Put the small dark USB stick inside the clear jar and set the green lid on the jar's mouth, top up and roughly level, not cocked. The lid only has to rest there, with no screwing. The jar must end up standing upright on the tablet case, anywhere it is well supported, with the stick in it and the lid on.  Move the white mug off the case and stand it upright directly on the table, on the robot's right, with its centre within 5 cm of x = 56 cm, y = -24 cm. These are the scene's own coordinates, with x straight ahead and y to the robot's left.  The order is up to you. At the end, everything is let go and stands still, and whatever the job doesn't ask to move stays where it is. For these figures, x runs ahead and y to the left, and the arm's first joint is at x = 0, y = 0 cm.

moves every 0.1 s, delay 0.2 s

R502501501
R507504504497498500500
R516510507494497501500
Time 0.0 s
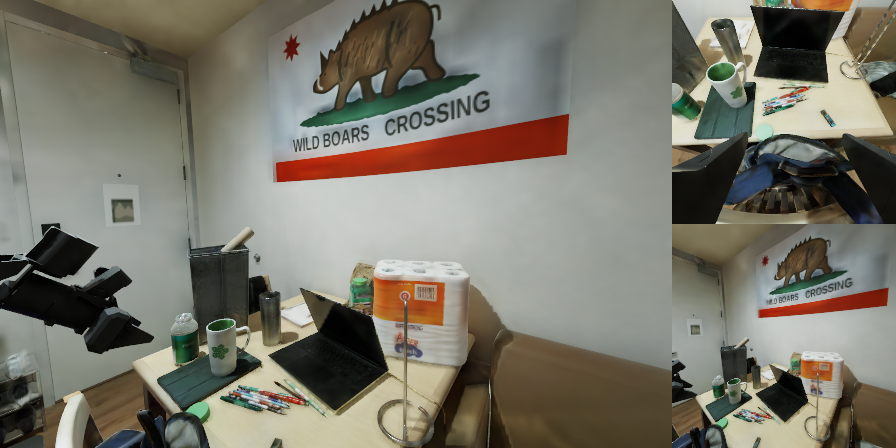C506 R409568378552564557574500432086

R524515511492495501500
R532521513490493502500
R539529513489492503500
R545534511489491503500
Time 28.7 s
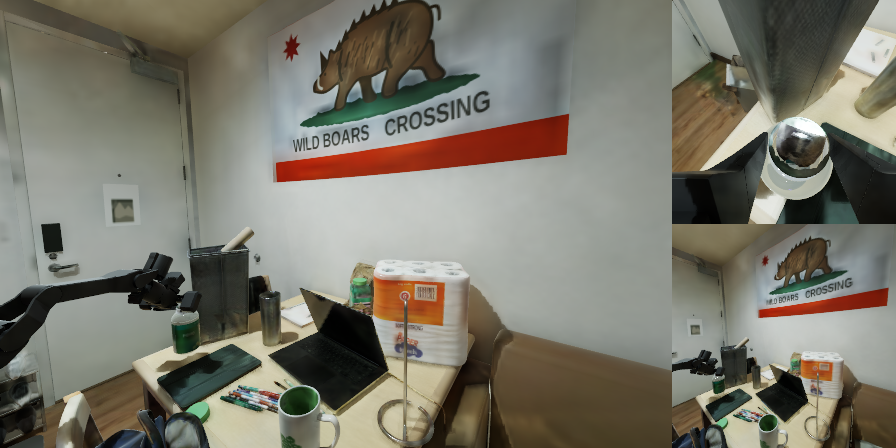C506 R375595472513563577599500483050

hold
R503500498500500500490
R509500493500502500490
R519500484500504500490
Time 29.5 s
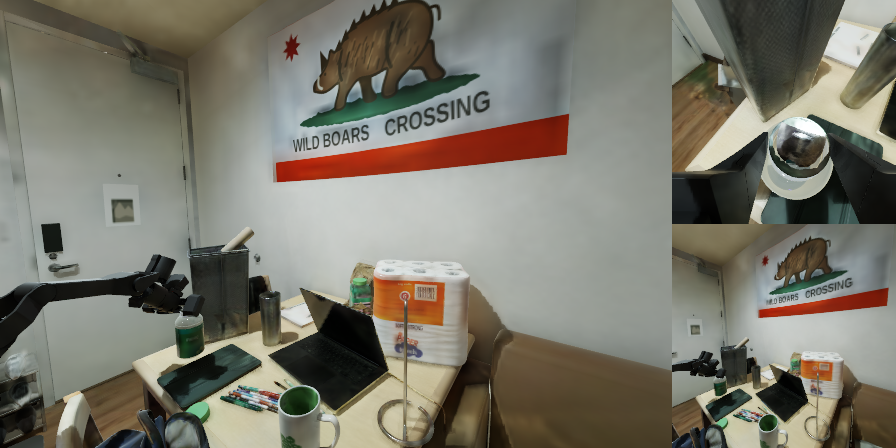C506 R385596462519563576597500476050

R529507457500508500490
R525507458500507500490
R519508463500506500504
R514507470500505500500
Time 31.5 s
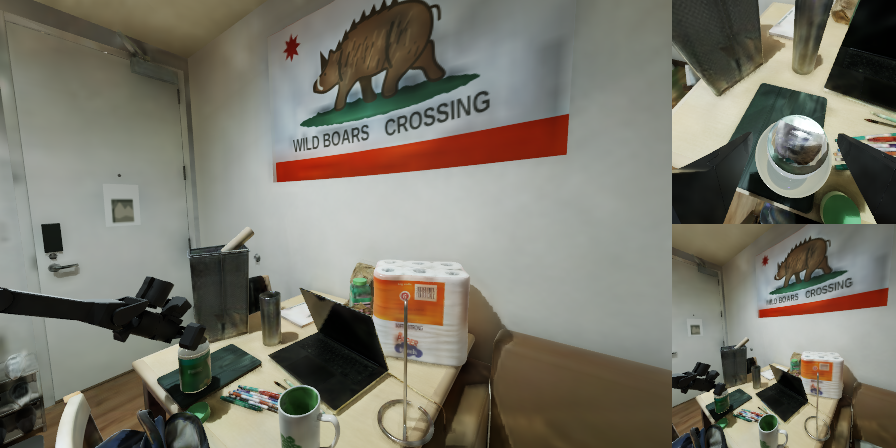C506 R400603437530562572592500461078

R501471484495500502500
R503467472491500504500
R506469464488500505500
R506472462487499505500
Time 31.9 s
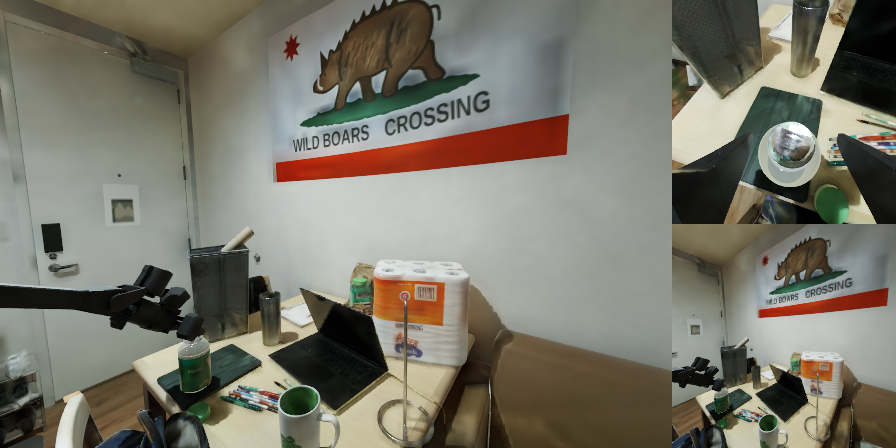C506 R401593431529567568592501460078

R504480468488500504500
R503484476491500503500
R501492488496500502500
R501499496
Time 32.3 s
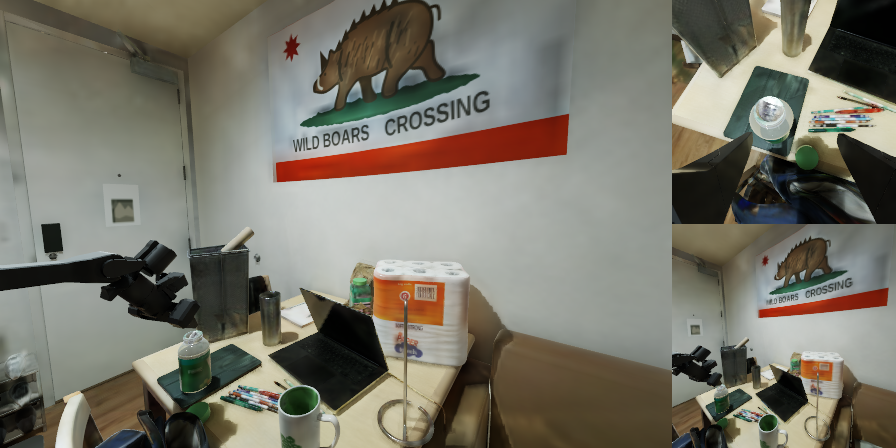C506 R402583419524578557592501460078

hold
hold
hold
hold
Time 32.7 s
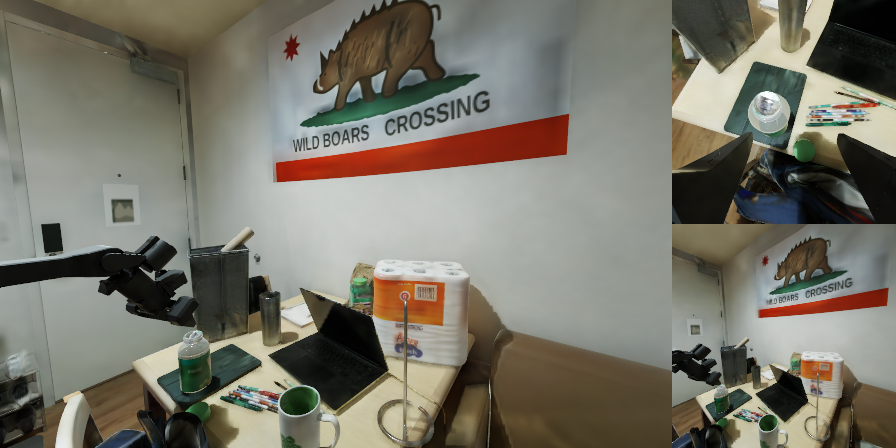C506 R403583418524579557592501460078

R501504500499498500500
R504515501497495499500
R509529501494491499500
R513544500491487500500
R514553497490483500500
R514558493491481500500
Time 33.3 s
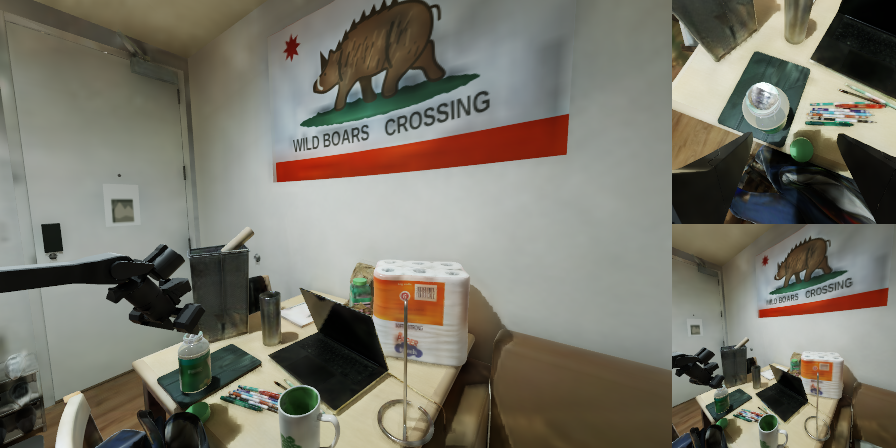C506 R406593418517583553596499471078

R513560491492480501500
R512558489493481502500
R509554487495483503500
R506545487497485502500
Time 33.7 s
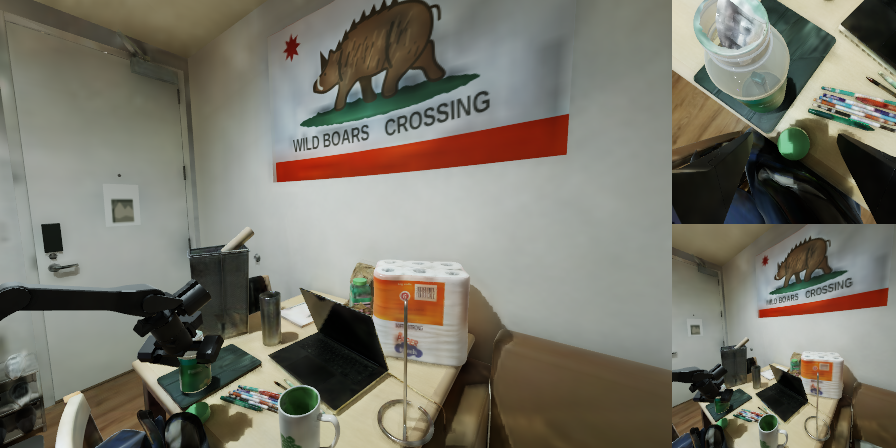C506 R411617413502589546600499498078

R503534489498488502500
R502520493499493501500
R501507497
hold
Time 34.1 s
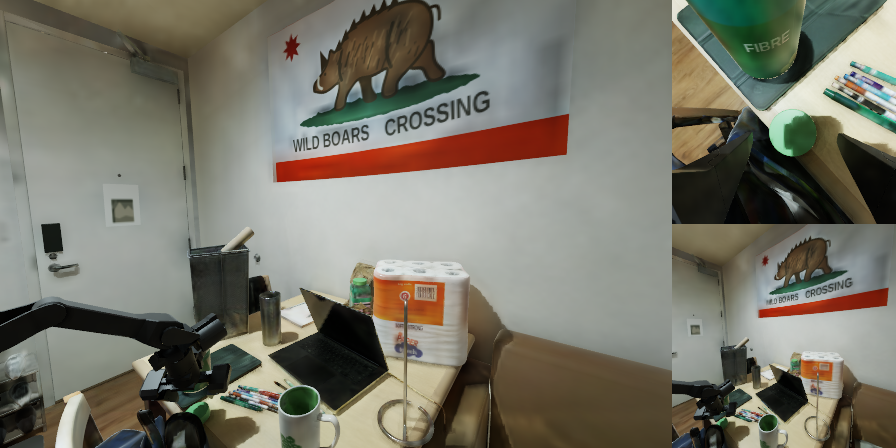C506 R412631409491590544599503515078

hold
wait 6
R499505503
R500511505
R499512507
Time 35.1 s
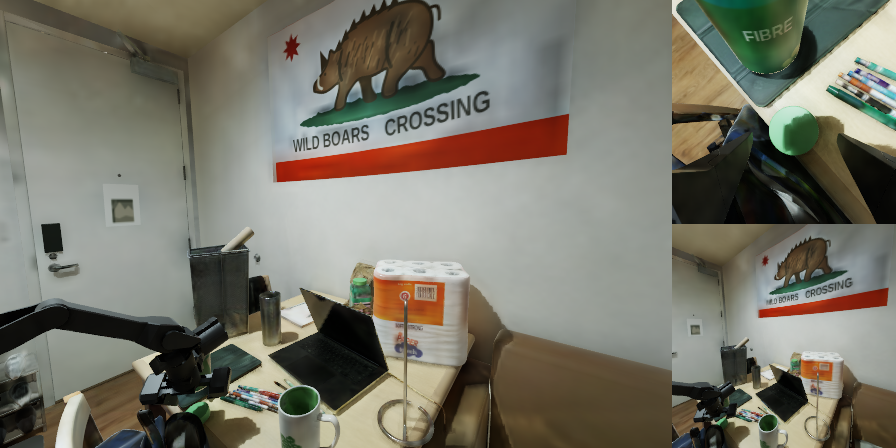C506 R412631409491589544599502515078

R500514505
R500514504
R500510502
R500509501
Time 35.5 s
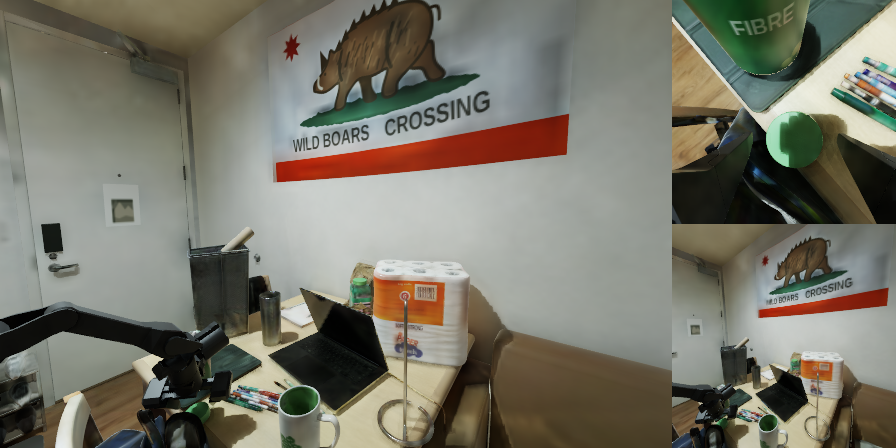C506 R412637411491589544599502515078

R500512501
R500510500500500501474
R500505500500500501474
R501500500500500500488
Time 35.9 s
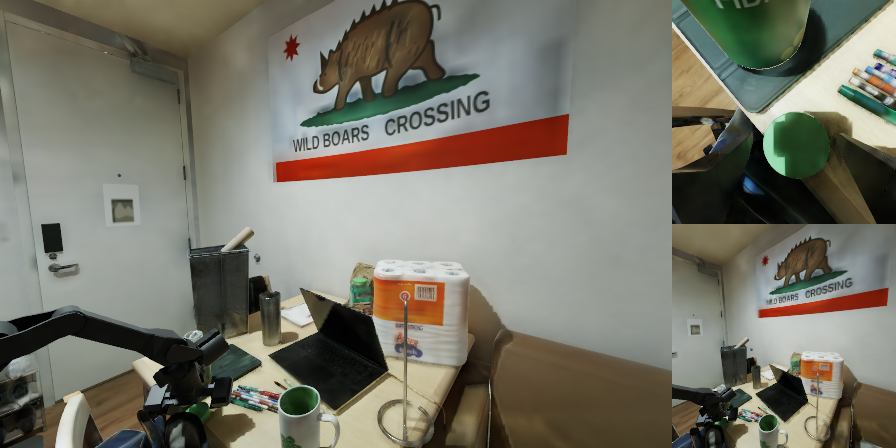C506 R411641411491590544599503515064

R500500500500500500494
R500500501500500500494
R500501500500500500494
R501489499500500500504
R500478497
R501461497
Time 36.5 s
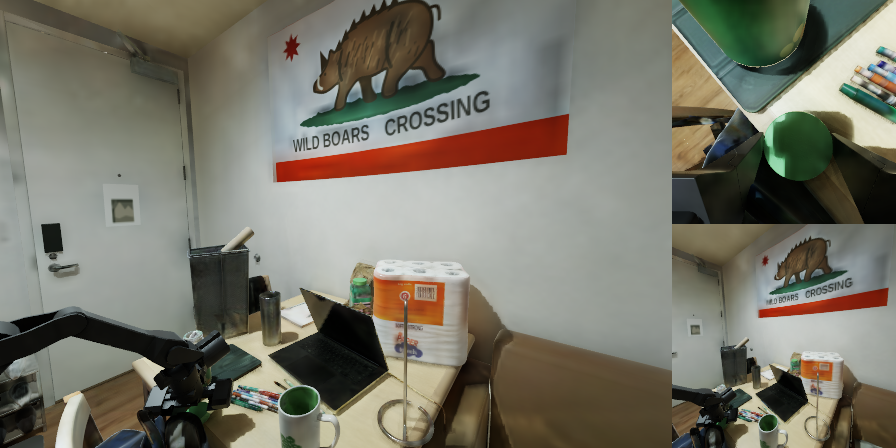C506 R411640411491590543599503515058

R501451496
R501445495
R500444495
R494446500501506500500
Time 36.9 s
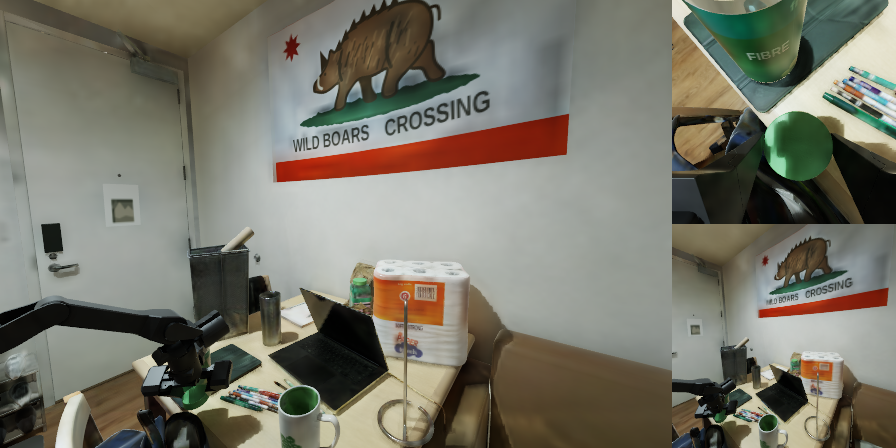C506 R412622410491590543599503515058

R487448505501511500500
R481461511500516500500
R478473515500518500500
R477481516500519500500
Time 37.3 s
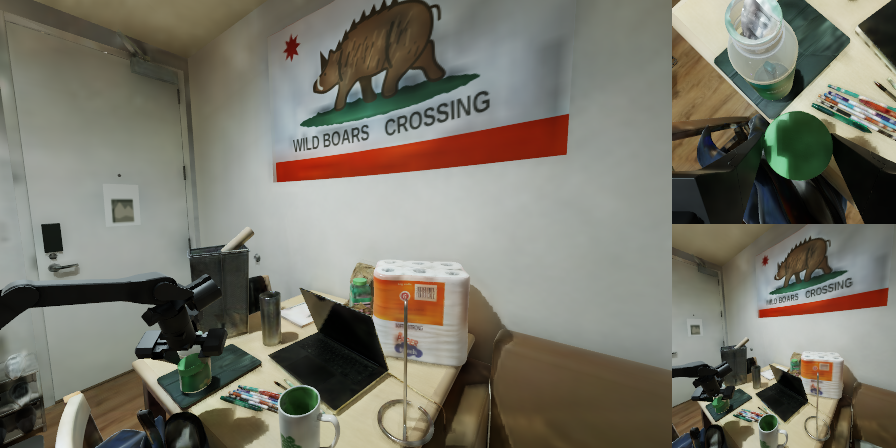C506 R408602412497589545600502503058

R477482516500519500500
R478480516500519499500
R479482515500519500500
R483486512500515500500
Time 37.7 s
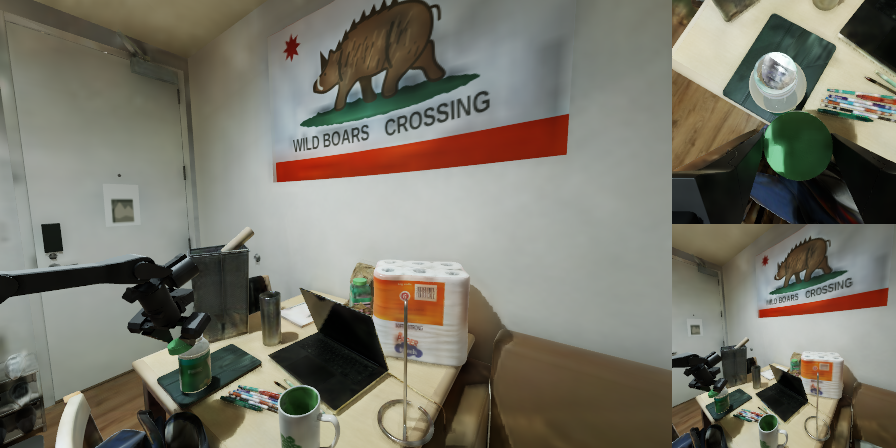C506 R400596418508590543598502479058

R488491508500511500500
R495495504500505500500
R498498502
hold
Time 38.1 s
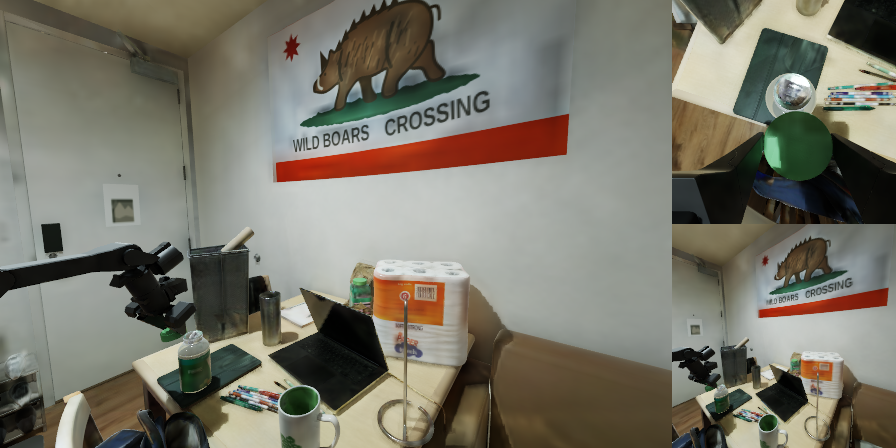C506 R394591423516590540592501461058

hold
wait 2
R503502509501500499500
R511509528502500499500
R516516542503500499500
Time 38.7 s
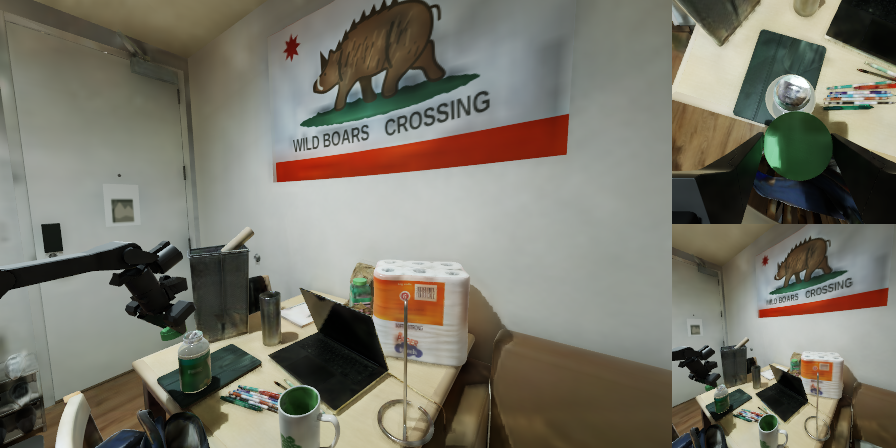C506 R395591423517590540592501460058

R513515536
R507508517
R501500504
hold
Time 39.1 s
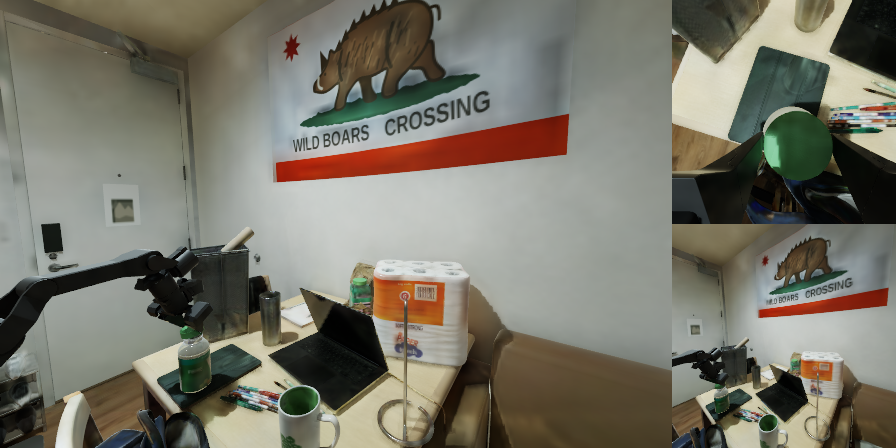C506 R400596436517589542592501461058

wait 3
R501502500
R500504500
R500504500
R500503500
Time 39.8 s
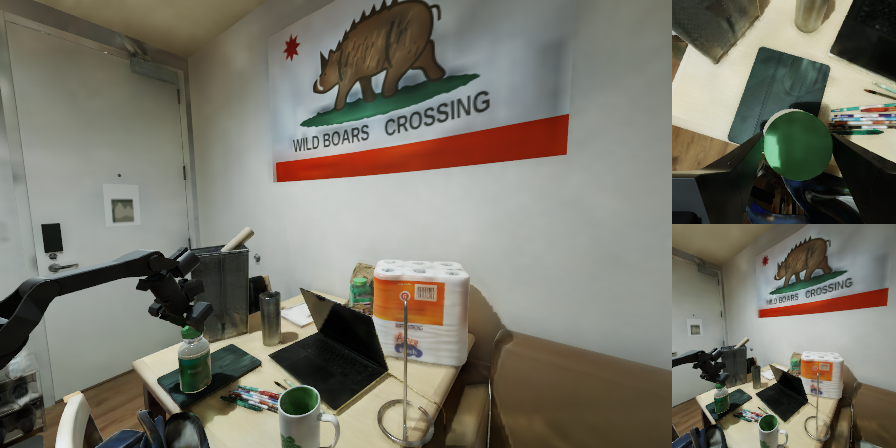C506 R400597436517589542592501461058

R500502500
R500503500
R500504500
R499504500499500500500
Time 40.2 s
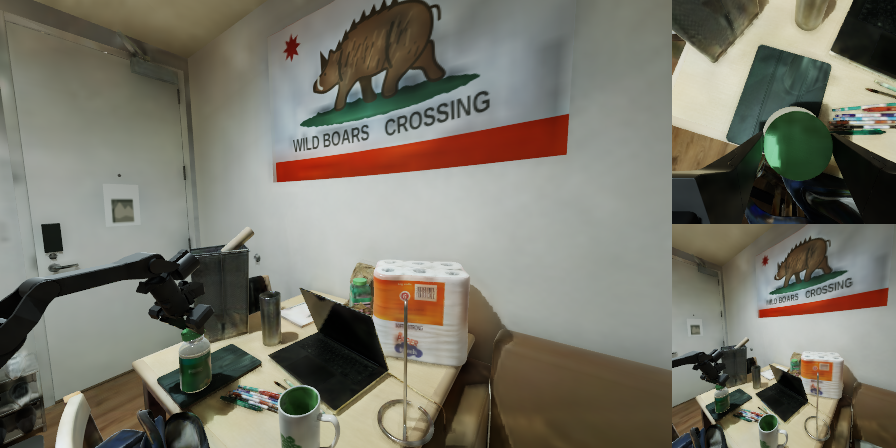C506 R400598436517589542592501461058

R499504500
R499504501
R500505500
R500504500
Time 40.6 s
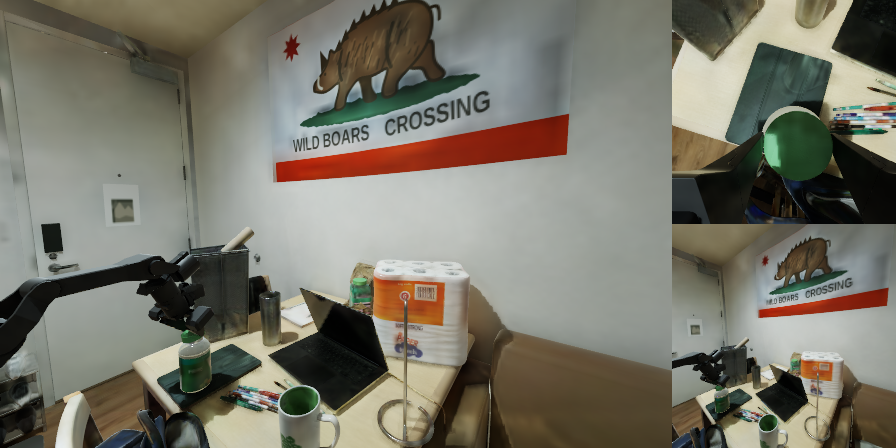C506 R399600436517589542592501461058

R500505500499500501500
R500500500500500500500
hold
hold
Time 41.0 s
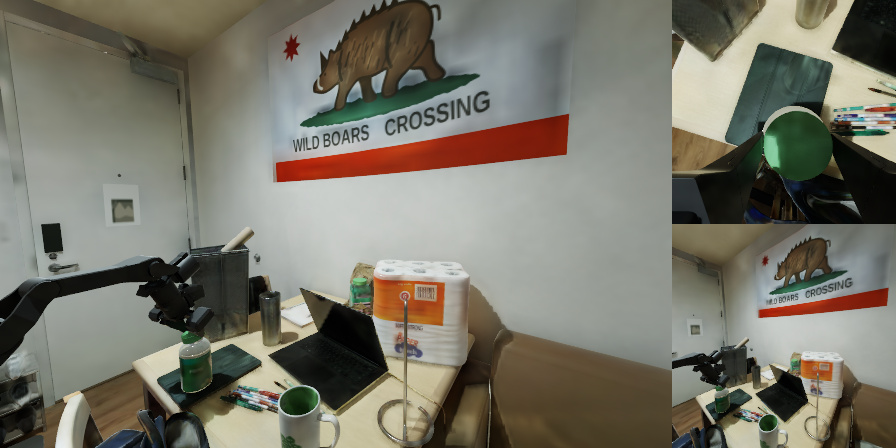C506 R400600436517589543592501461058

hold
hold
R500502500499500500522
R499500500500500500522
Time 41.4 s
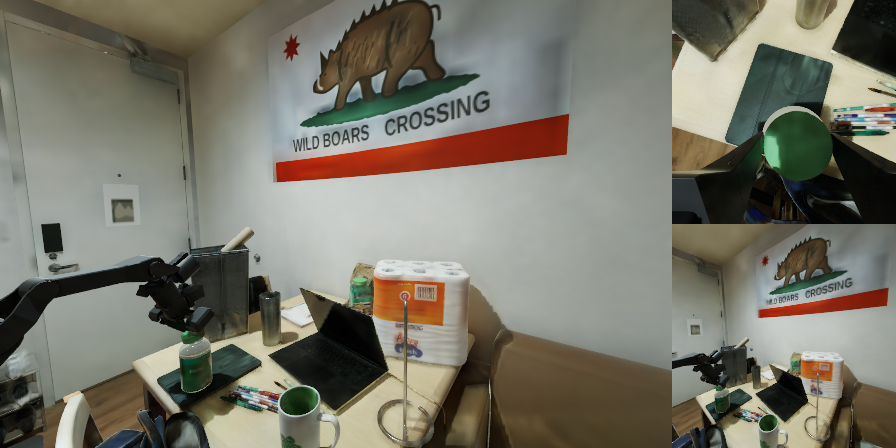C506 R400600436517589543592501461058

R500500500500500500514
hold
R498488497502500499500
R497480493504500499500
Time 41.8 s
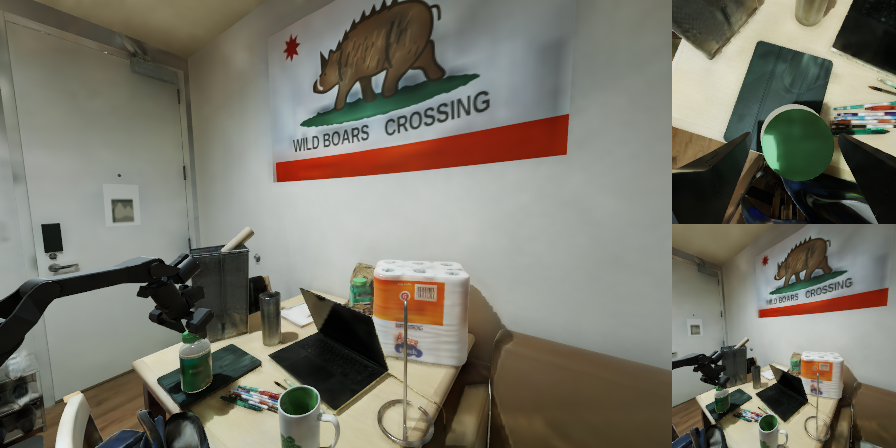C506 R400601436517589542592501460080

R493471484507500498500
R490468477509500497500
R491473478507500497500
R492479483506500497500
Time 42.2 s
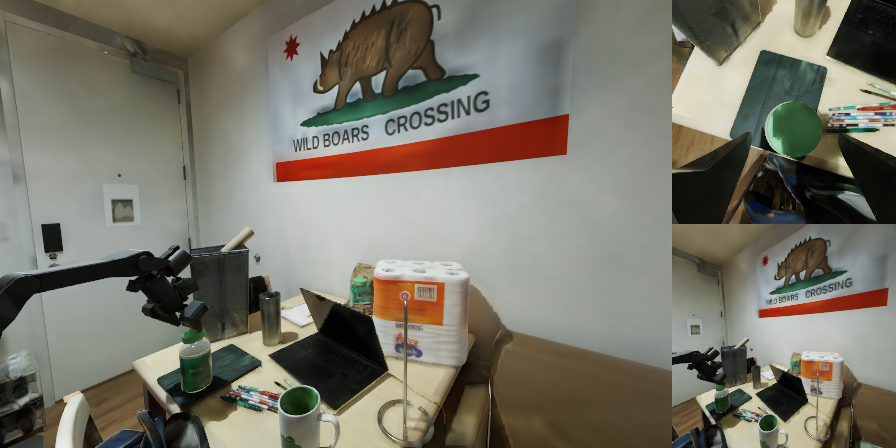C506 R397590431520585549592501461080

R496490491503500499500
R498498498
hold
hold
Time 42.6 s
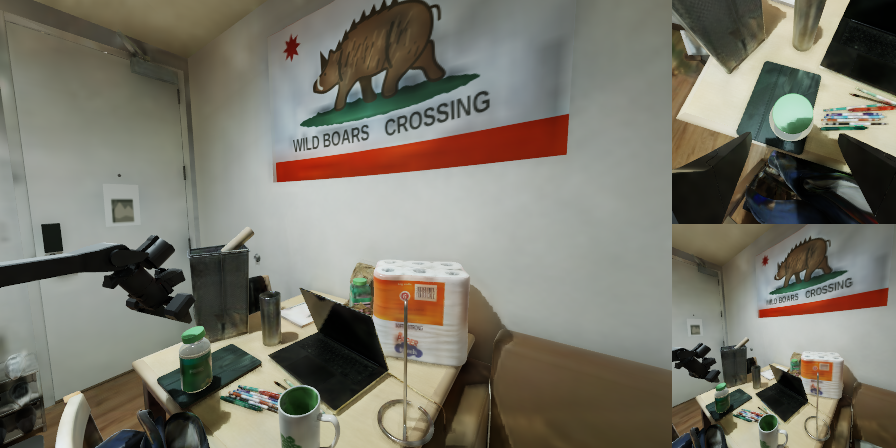C506 R395585427522581554592501461080

hold
hold
hold
hold
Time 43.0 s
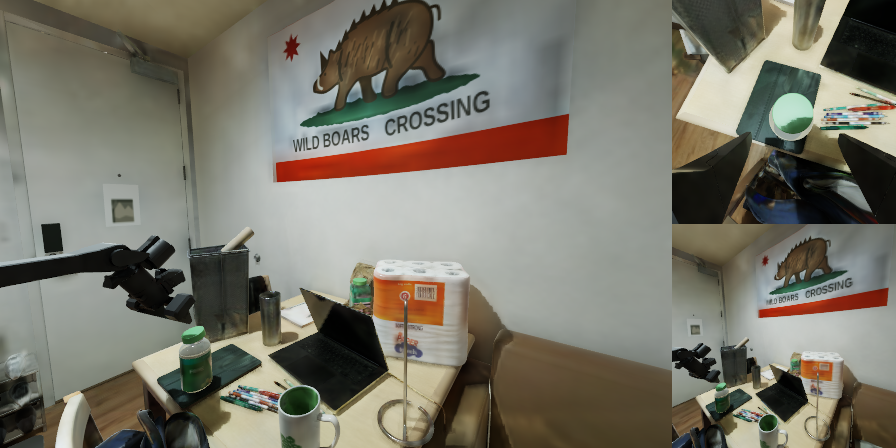C506 R396585427522582553592501461080

hold
hold
hold
hold
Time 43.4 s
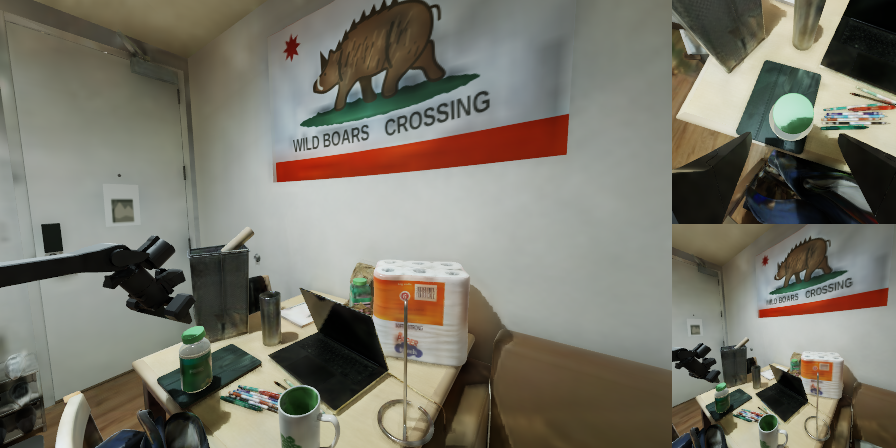C506 R396585427522582553592501461080

hold
hold
hold
hold
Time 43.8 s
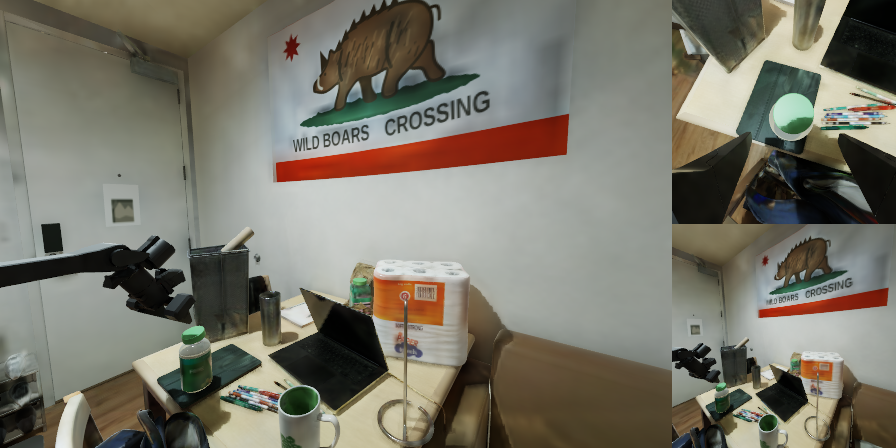C506 R396585427522582553592501461080

hold
hold
hold
hold
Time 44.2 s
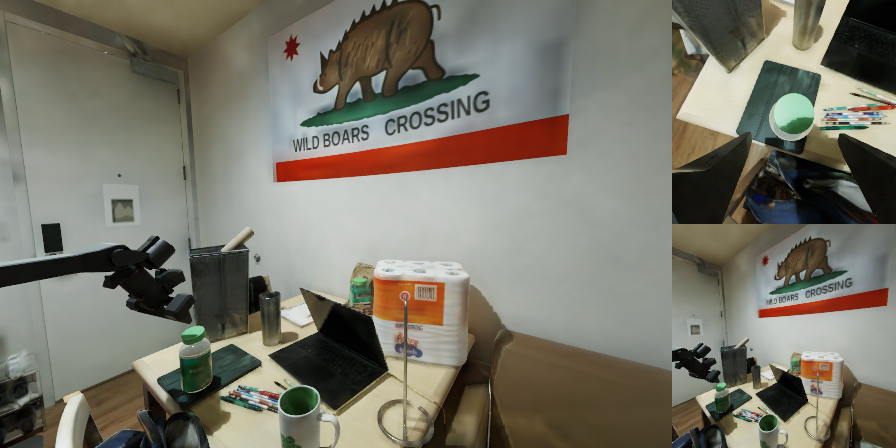C506 R396585427522582553592501461080

hold
hold
hold
hold
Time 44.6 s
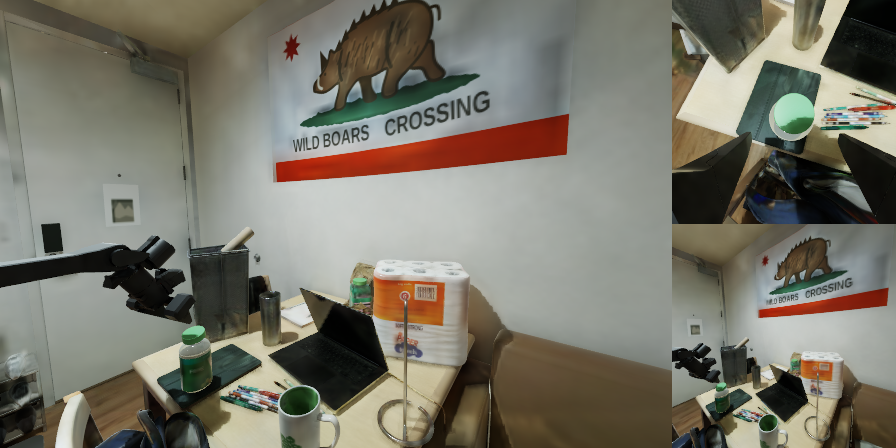C506 R396585427522582553592501461080

hold
hold
hold
hold
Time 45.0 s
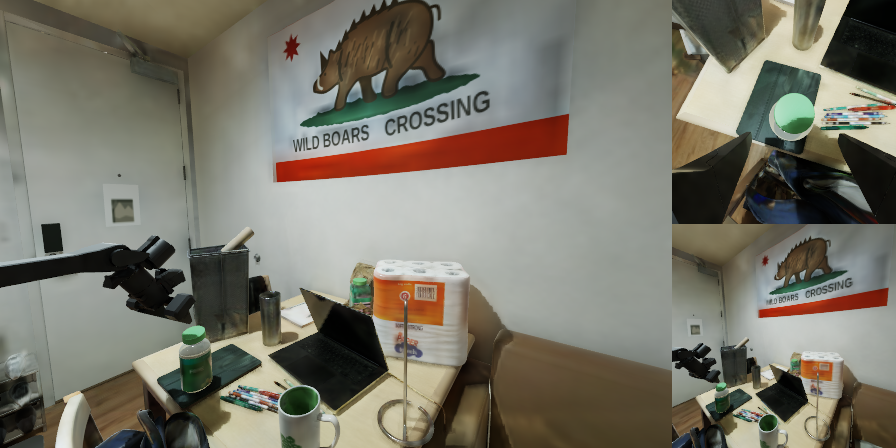C506 R396585427522582553592501461080

hold
hold
hold
hold
